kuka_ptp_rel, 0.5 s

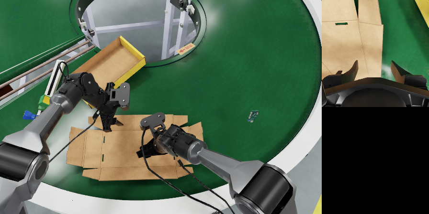R joints 42 106 -65 -7 36 24, 299 -40 29, 28 13 -95, -42 91 0, 82. L joints -19 117 -90 -26 61 85, 396 89 76, 6 -41 -91, 100 -2 7, 63. Camera -2 2 850, 48 -6 -88, -2 -100 5

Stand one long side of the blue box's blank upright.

R: PTP_REL {A1 0.02, A2 -0.15, A3 0.28, A4 0.02, A5 -0.27, A6 0.28}
R: GRIP(83.0)
L: PTP_REL {A1 0.11, A2 0.07, A3 0.00, A4 -0.25, A5 0.20, A6 0.13}
L: GRIP(63.9)
